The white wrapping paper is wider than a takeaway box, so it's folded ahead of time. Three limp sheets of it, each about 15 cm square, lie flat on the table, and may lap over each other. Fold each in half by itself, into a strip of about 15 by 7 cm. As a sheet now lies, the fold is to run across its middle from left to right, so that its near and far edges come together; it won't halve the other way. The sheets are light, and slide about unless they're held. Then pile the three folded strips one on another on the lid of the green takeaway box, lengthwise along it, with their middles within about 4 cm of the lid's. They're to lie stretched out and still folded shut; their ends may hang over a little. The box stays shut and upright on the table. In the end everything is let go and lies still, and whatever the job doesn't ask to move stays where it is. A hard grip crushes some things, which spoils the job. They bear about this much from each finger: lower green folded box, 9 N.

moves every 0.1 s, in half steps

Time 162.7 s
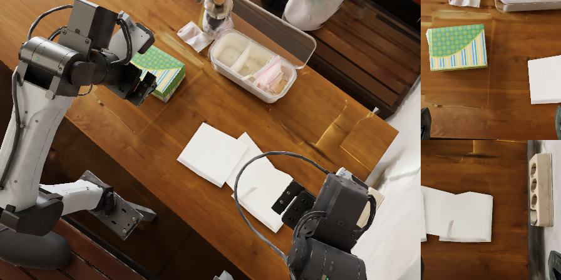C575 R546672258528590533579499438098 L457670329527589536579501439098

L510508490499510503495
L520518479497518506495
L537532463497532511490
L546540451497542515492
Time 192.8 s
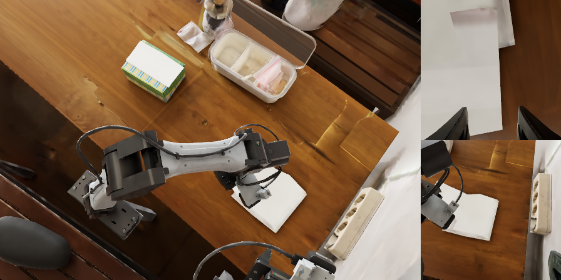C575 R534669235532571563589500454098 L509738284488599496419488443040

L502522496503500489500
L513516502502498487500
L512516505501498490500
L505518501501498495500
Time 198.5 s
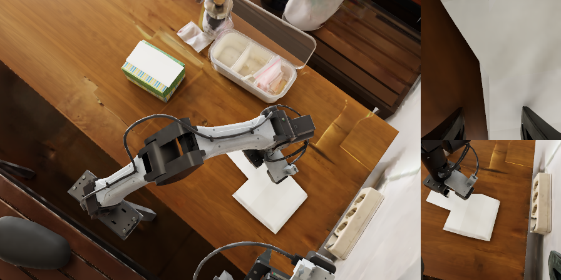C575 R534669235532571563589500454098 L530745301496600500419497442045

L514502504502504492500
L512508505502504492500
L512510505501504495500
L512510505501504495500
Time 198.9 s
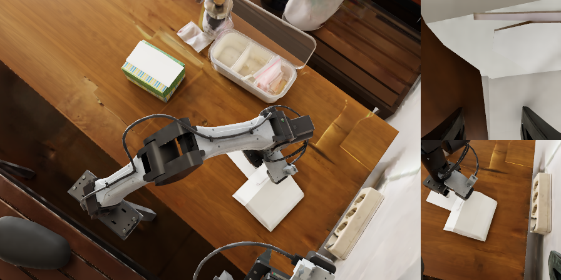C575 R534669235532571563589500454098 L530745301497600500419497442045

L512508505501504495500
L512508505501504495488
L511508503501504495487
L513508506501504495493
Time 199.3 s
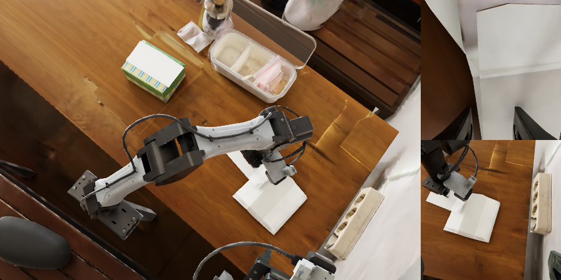C575 R534669235532571563589500454098 L529745300495600499419495442033

L519508510505504493500
L519508510505504493500
L519508510505504493500
L519508510505504493484
L519508510505504493484
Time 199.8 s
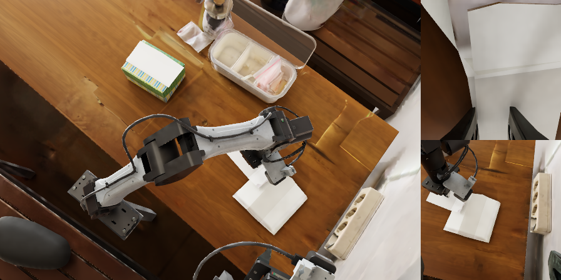C575 R534669235532571563589500454098 L529745300495600498419495442022

L523508512506504490491
L518510511505504493500
L518510511503504494500
L518508508503504494500
L518508508503504494482
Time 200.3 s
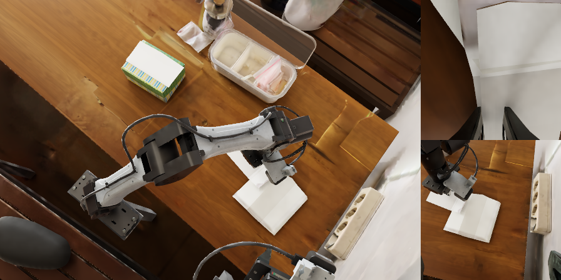C575 R534669235532571563589500454098 L530745300496600499419496442014

L518508508503504494482
L513512506501504495490
L512512505501504495490
L512512505502504496490
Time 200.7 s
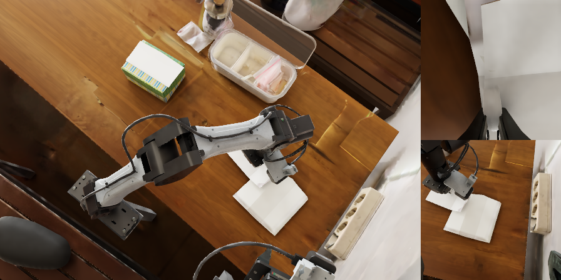C575 R534669235532571563589500454098 L530745301497600500419497442011

L512512505
L512512505
L510512506
L510512506
L510512506
L512512505
L512512505
L512512505
L510490506
L510468506
L509444508501504495490
L500424509502504496491
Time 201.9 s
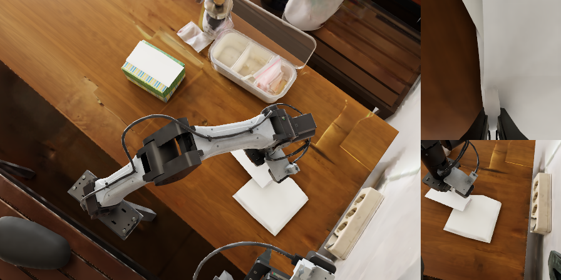C575 R534669235532571563589500454098 L531743301498600500419499442009

L498432508501504497492
L500440509501502495492
L502452508501502495492
L503456505501504495492
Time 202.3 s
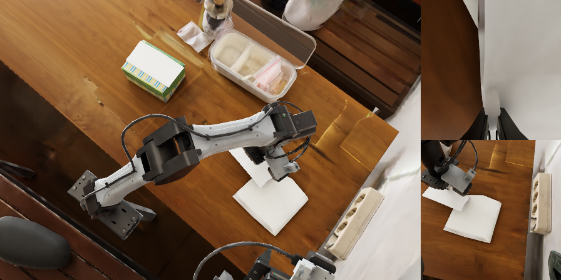C575 R534669235532571563589500454098 L530740302496600500419496442009

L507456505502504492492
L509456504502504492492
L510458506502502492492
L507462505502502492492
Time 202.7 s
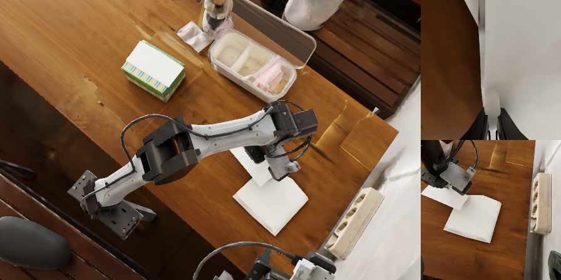C575 R534669235532571563589500454098 L531737302497600500418497443005

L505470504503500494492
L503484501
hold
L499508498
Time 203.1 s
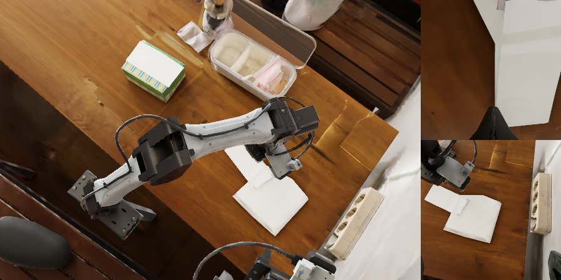C575 R534669235532571563589500454098 L531734302500600501418500443000

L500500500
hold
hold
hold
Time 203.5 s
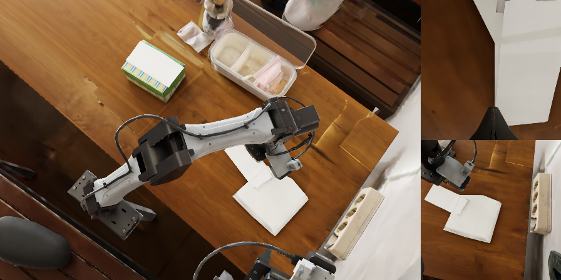C575 R534669235532571563589500454098 L531733302499600501418500443000

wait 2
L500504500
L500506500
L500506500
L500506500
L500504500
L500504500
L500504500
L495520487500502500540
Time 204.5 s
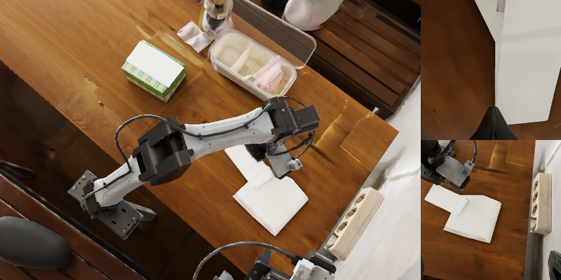C575 R534669235532571563589500454098 L531733302499600501418500443007

L490534474498502501540
L489534476498502501531
L500526484501502497507
L512516493502500492500
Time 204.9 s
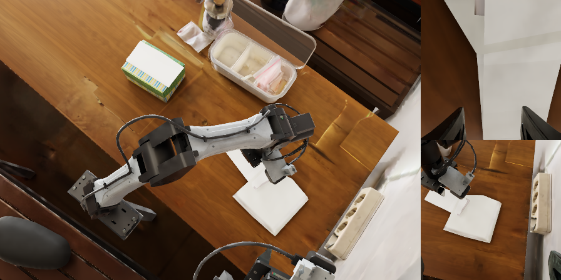C575 R534669235532571563589500454098 L529740300496600500417497444045

L510522497502500492500
L504522495
L504520495
L505516497
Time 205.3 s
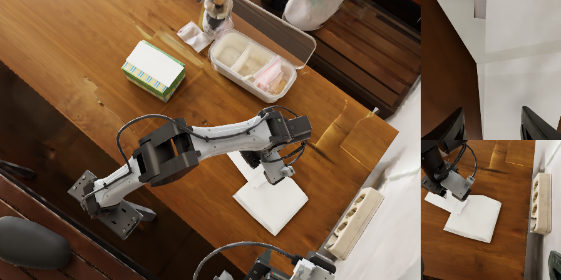C575 R534669235532571563589500454098 L529744300497600501417498444045

L507514496
L504516495
L501520495
L499520494
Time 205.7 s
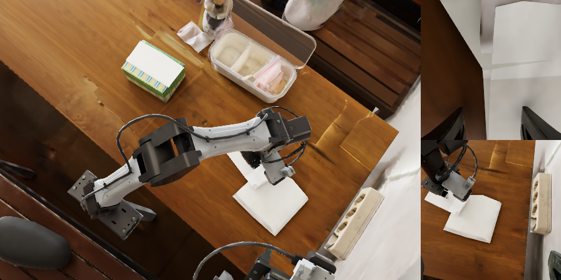C575 R534669235532571563589500454098 L529745300499600501417500444045

L499516494
L499514494
L499514494498500501487
L499514494498500501487
